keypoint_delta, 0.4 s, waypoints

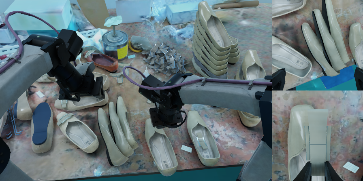R 99 634 364, 0 99 14, 98 -2 18, 15. L -156 515 401, 29 95 13, 96 -27 -10, 89. Camera 728, 0 77 64, 100 0 0

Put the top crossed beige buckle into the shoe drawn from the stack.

R499509422502500493492501495 L500500500505498499496501501
